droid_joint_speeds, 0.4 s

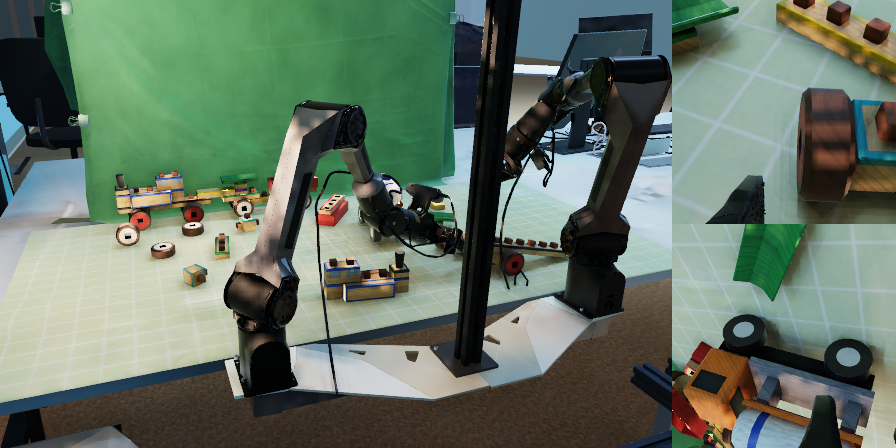R joints -18 74 -50 42 57 59, 297 -265 166, 43 42 -80, -90 20 -38, 57. L joints -56 118 -58 20 -30 -13, 263 -153 44, 34 -82 -46, -92 -39 2, 96. Camera -689 424 499, 88 -31 -36, -33 -94 0

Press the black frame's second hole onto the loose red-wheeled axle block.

[0.06, -0.05, 0.17, -0.49, 0.03, 0.18, 0.43, 0.00, 0.00, 0.00, 0.00, 0.00, 0.00, 0.03]
